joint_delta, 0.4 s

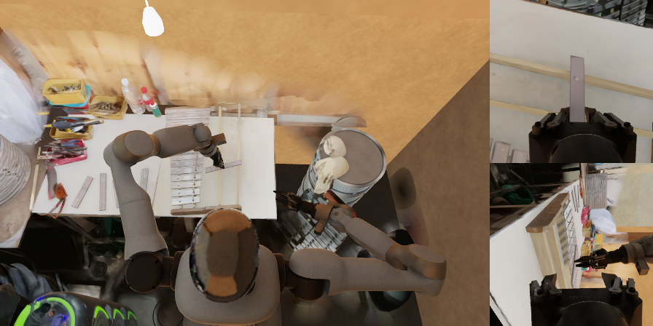R joints -26 5 -57 108 -48 23 33, 369 -182 181, 43 87 -25, 9 23 97, 74. L joints 140 70 -66 -78 -85 25 31, 548 65 115, 7 -28 -96, -97 -24 0, 25. Camera -115 -30 1385, 47 -1 -88, 2 -100 2

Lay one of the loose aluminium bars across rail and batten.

R500500500500500500500501 L564550508570531448522475
